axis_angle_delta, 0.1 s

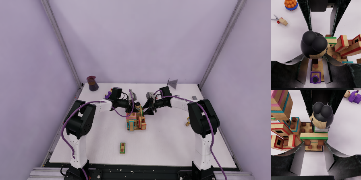R 383 -31 102, -7 95 -29, 100 8 0, 45. L 396 15 99, 7 -95 -31, -100 -7 0, 31. Camera -126 16 825, 70 2 -71, 2 -100 -1

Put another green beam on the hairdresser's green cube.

right position: 0.5 -1.5 -0.1; rotation: -0.56 0.21 -0.80 3.0; gripper: 0.0
left position: -0.2 0.0 -0.6; rotation: 0.50 0.87 0.05 1.4; gripper: 0.0
